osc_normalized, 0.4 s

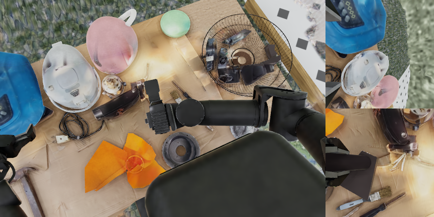R 320 -7 91, 17 -3 -99, -17 -99 0, 33. L 469 441 208, 76 -29 -58, -37 -93 -2, 107. Camera 162 41 965, 21 -9 -97, -39 -92 0

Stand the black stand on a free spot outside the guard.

[-0.016, 0.063, -0.022, 0.006, -0.008, 0.035, 1.00, 0.000, 0.000, 0.000, 0.000, 0.000, 0.000, -1.00]
